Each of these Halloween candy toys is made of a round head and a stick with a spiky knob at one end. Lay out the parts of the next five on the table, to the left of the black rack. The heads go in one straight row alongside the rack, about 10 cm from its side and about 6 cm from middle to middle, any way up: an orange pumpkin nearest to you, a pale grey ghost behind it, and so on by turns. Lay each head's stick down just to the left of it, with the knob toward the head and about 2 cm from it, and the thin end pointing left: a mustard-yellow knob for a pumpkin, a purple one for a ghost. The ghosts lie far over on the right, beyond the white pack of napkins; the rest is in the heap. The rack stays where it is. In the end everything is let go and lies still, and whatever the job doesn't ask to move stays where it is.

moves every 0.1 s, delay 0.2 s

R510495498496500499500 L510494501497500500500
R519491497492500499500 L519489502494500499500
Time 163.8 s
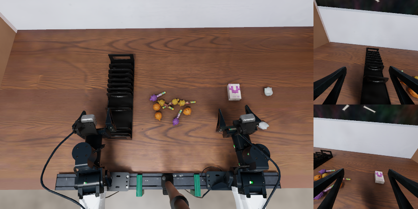C570 R568674309489505599599495511092 L443678309496513599599491505093

R535490496480498497495 L538488507482498499495
R541488497472493496495 L548483511474494499495
R539493498465488495492 L550486514466489499492
R534493501466483493492 L544487517465484498492
R538491504467483488492 L547485519467484495492
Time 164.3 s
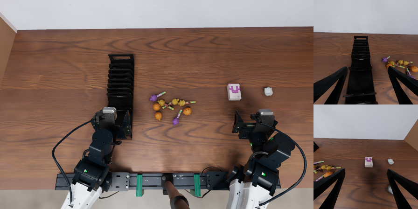C570 R586680306500542591600502499087 L463683309509546589600495493087

R547494505466486485492 L555487520467487492492
R554504503463489484492 L562495519465490490492
R560513500460493483492 L569504516462493488492
R559521498461495484492 L570514513464494488492
R557527497461496485492 L568525511465496488492
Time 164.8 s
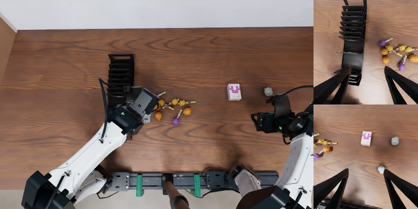C570 R600684305487586550599508512072 L480685313492589545600505508071

R539540496467496488492 L552534509474497488492
R525548496472496489492 L538538510481498488492
R514542496483497491492 L519537501488499492492
R508535497491499494494 L509535500493499495495
R503524496495500497500 L502526498496499498500
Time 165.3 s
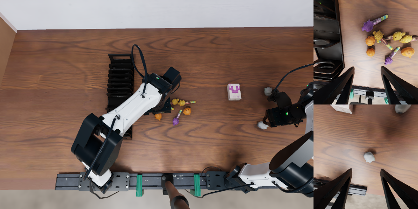C570 R615700304495600505599504515057 L499700315497600504599502511056

R500517498496500499500 L498522497496499500500
R500510499 L499514500
R499507500 L499508501
R499505501 L499506502
R499504501 L500506502
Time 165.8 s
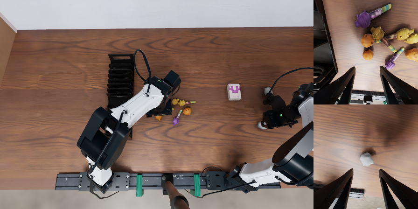C570 R617708303498600500599501515053 L500707314499600500599501511053

R499504501 L500505502
R499504501 L500505502
R499503501 L499505502
R499502500 L499504501
hold
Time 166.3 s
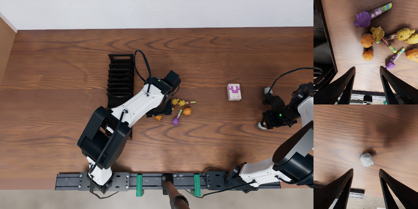C570 R616708303499600500599501516053 L500708314500600500599500512053

hold
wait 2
R502511501 L501510503
R505521502501500499500 L502521505501499500500
R503532500 L500533503
R501536497 L498537499
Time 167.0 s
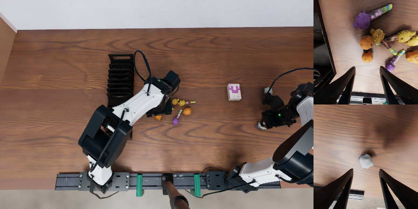C570 R617711304500600500599500515053 L501711316501600500599499512053

R500528496 L497528498
R500519495 L498518498
R501507497 L499507500
R502502498 L500502500
R502500499
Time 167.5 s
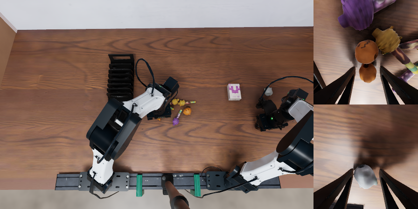C570 R617723304500600500599500515053 L500723316500600500599500512053

R503500499
R503499499500499500495 L500500500501500500495
R503499499500499500495 L500500500501499500495
R502499499500500500492 L500499500500500500492
R502499500500499500492 L501498501500500500492
R501499500500499500492 L501498501501500500492
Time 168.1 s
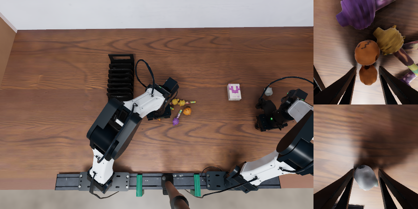C570 R617723304500600500599500516047 L500723315500600500599500512047

R501499500500499500492 L501498501501500500492
R501499500500500500492 L501498501500500500492
R501499501500500500492 L501498501500500500492
R501499501500500500492 L501498501500500500492
R502499501501501500492 L502498502501500499492
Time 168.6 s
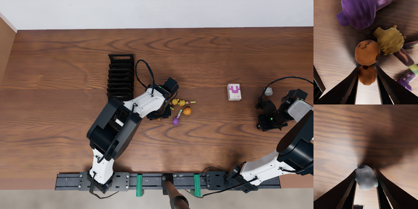C570 R617723304500600500599500517032 L500723315500600500599500513035

R502499501501501500495 L502498502501500499495
R501499501500500500495 L501498501500500500506
R505490505502501499506 L505487505502500499500
R509480510504501497500 L509477510504500497500
R505471511504499497500 L506467512505499497500
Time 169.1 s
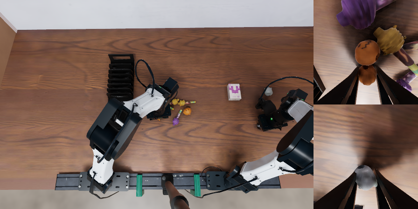C570 R617723304500600500599501517030 L500723315500600499599500513034

R499466510504498497500 L501461511505499497500
R483465502503498498500 L496456509505498497500
R470467494502498499500 L493454509505498496500
R476480497502499499500 L495475503503500498500
R488495499502502499500 L498496498501502499500
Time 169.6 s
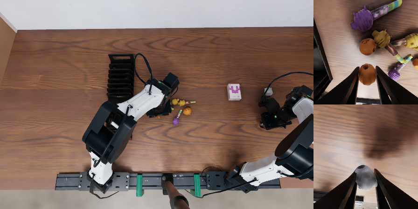C570 R615715303499600499598501518030 L499714316500600499599500514034

R494503498501503500500 L500503496
R494502498 L499504495
R494501498 L499504495
R495501499 L499504495
R495501499 L499504495
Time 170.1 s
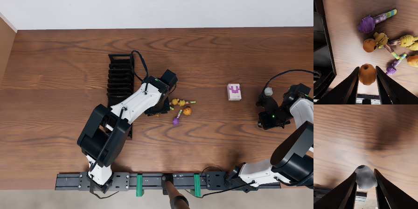C570 R612711303500600499598501518030 L498710317501600501599499516034

R495501499 L499504495
R496500499 L499502496
R497498501 L500501498
R498497502
R499497502
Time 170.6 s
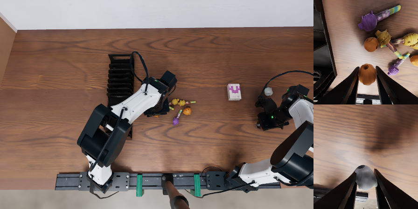C570 R611712302499600499599501517030 L498711316500600500599500515034

R500498501
hold
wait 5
R489492498500498500500 L489486498500498500500
R479484495499497500500 L478472496500497500500
R460480493500497500500 L457461493501496500500
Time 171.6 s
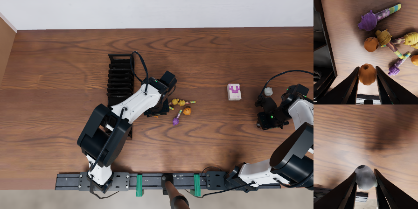C570 R611711303500600500599500517030 L498711315500600500599500514034

R447482491500498500500 L439458492501495500500
R435488488499498500500 L424467489500495501500
R432493488499499500500 L420476487500496501500
R430498487499500501500 L417487485499497501500
R431501486498502501500 L416494484499497501500
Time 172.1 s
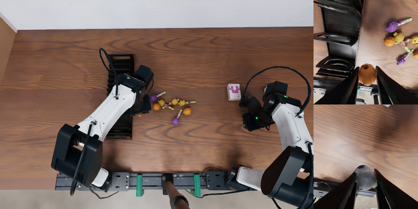C570 R590704300501600501596499528030 L477697312501600501597498523034

R430507488498503501500 L415502487500498502500
R429512491498504501500 L415507490501499502500
R426512496500505502500 L417520487498501502500
R423511501501506503500 L419531486497502501500
R434526492497507501500 L429548484495503501500
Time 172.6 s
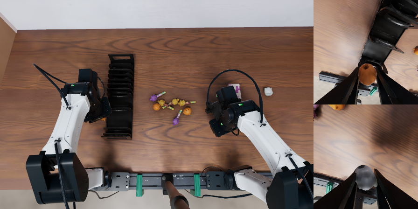C570 R559705296500600503592499540030 L441695308501600503593498536034

R444538487495507499500 L438562484494504500500
R466540488495508498500 L463560485493505499500
R484537490495508498500 L481552487494505499500
R500527495496508498500 L496536492495505499500
R505520497496506498500 L501525494495504499500
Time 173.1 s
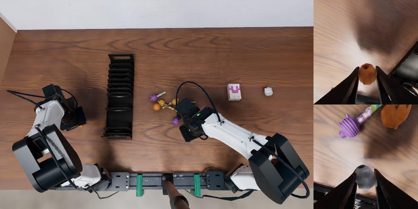C570 R534716294499600503592500540030 L415715305500600504592498538034

R505513497496504498500 L501515495496502499500
R504510498496503498500 L500510496497501500500
R503508498497502499500 L499507496497500500500
R503507498497502499500 L499506496497500500500
R503507498497502499500 L499506496497500500500
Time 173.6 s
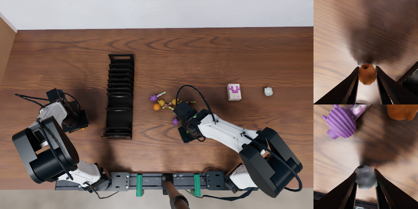C570 R534721293499600502593500536030 L415721304501600503594498535034

R503506498497502499500 L499506496497500500500
R502505498497501499500 L499505496
R501503499 L499503498
L499502499
hold
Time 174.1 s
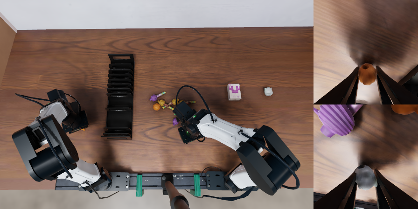C570 R535722292500600500593500536030 L415722303501600501594499535034

hold
hold
hold
R500499501501500500520 L500500500500500500515
R500499501501500500520 L500500500500500500515
R500499501501500500511 L501500500500500500508
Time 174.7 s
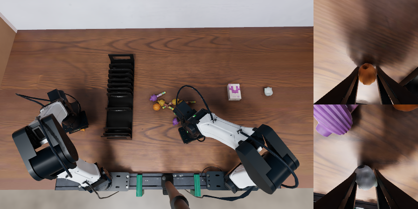C570 R535723292500600499594500535034 L415723303501600500594499535037

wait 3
R496491505502500501500 L497491505502500501500
R493482510504500502500 L494482510503500502500
R492474510504500503500 L495471510503500502500
R491468510505500504500 L494462512505500502500
R506455515505501503500 L506441512507501503500
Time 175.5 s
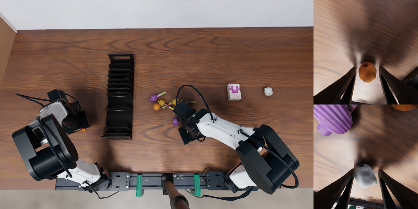C570 R535721292501600499594500535049 L415722302502600499594499535049

R521444520504501503500 L520425509507501503500
R539445533505501503500 L543426509508502503500
R549453540507498503500 L560435510509500503500
R559467541504496501500 L575451505507499501500
R563476539501494499500 L580460503507496499500
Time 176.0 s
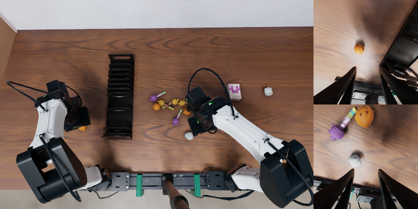C570 R545704298500600499596500526049 L425701301501600498596499529049

R565479541501493499500 L583470502505494498500
R566483540501493499500 L585477501503493498500
R568484540501493499500 L587481499502492497500
R568485540501493499500 L588483498502491497500
R568488540501494499500 L592486499502491496500
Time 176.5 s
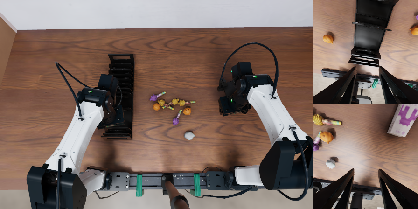C570 R573695314499600500598501519049 L460691299499600500598501517049

R568490540501494499500 L595487501504491494500
R569493540501495499500 L592491497502492496500
R569495540501496498500 L588494492499492497500
R569501539500496498500 L588499491499493498505
R568504538500496498500 L588502492499494497505
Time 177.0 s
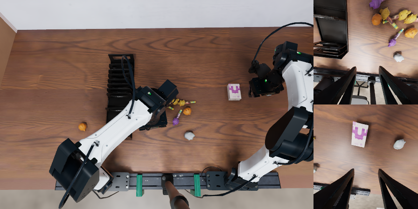C570 R603691331499600501599501516049 L498689298500600501599500514049

R559516533500496499500 L584511494500494495500
R550526528500496498500 L580518498501495494500
R528533516500496498500 L548532496500495497500
R512535508501496498500 L521542495498495500500
R502533501499496500500 L501533494497496501500
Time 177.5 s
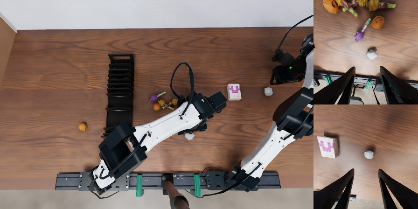C570 R628697345500600502599500514049 L531698295501600502599499514053

R497533493495497502500 L496526494497496502500
R498522495496497501500 L498513495498497501500
R499517495496498501500 L500506496498498500500
R499513496496498501500 L500503497
R499510497497498501500 L500502497
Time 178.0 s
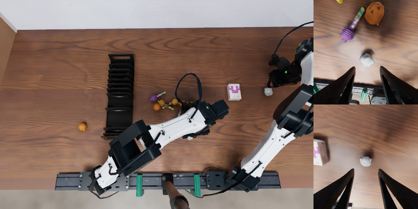C570 R630706346500600503599499516049 L534708294500600502599499516053

R500510497497498501500 L501502497
R500509498497498500500 L501502497
R500507498498498500500 L500502497
R500504498 L500501497
L500500498
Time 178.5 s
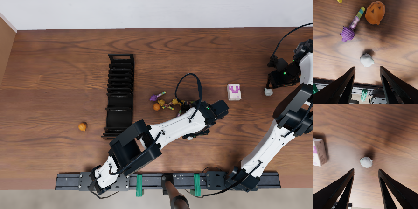C570 R630708346500600501599500517049 L534709294500600501599499516053

hold
hold
hold
hold
hold
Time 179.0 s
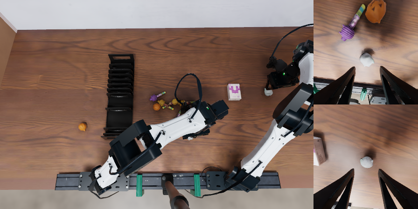C570 R630709345500600500598500518049 L534709294501600501598499517053

R500498501
R500498501
R502508498 L499511498
R504518496 L498521496
R503528494 L497532497
R503531495 L498536498
R502526496 L499529498
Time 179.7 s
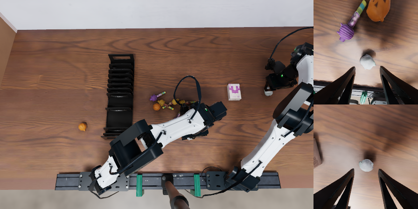C570 R630714345500600501598500518049 L534713293501600501598499518053

R499522495 L499520498
R499515496 L502508500
R500509497 L503502500
R501506498 L503500500
R501506498 L503500500
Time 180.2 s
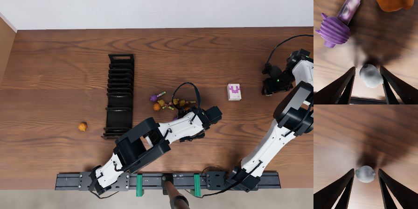C570 R630721345501600501598499518049 L533723293500600500598500518053

R501506498499500501495 L503500500501500499495
R501506498499500501495 L503500500501500499495
R501505498499500501492 L502500500500500500492
R500502499500500500492 L501500499500500500492
R500500500500500500492 L501500500500500500492
R499499500500500500492 L501499500500500500492
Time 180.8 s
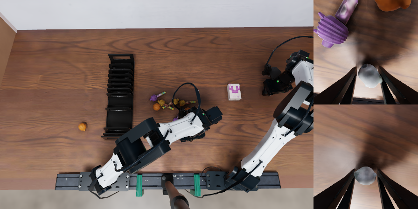C570 R631722344500600500598500518040 L533723293500600500598500518044

R499499500500500500492 L501499500500500500492
R499499500500500500492 L501499500500500500492
R499499500500500500492 L501499500500500500492
R500499500500500500492 L501500500500500500492
R499499500500500500495 L501499501500500500495
